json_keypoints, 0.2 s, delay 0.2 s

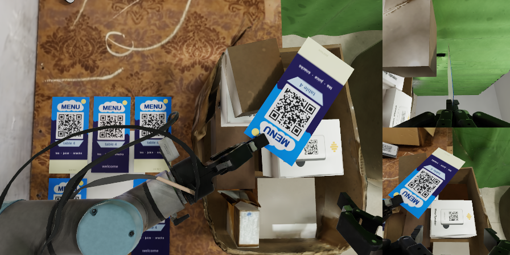R 379 -282 429, 49 1 -87, -3 -100 -2, 88. L 468 -144 333, 47 -88 -2, -2 -3 100, 2. Camera 444 1 859, 9 -4 -99, 0 -100 4
{"right": {"points": [320.1, -282.5, 533.5, 380.0, -227.9, 430.0, 377.1, -335.4, 427.4]}, "left": {"points": [410.9, -38.3, 335.4, 467.5, -144.3, 344.4, 467.9, -143.7, 322.3]}}

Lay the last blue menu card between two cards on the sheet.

{"right": {"points": [320.2, -282.5, 533.5, 380.1, -227.9, 430.0, 377.1, -335.4, 427.5]}, "left": {"points": [397.2, -31.6, 329.2, 384.8, -150.7, 341.3, 387.0, -151.3, 321.4]}}
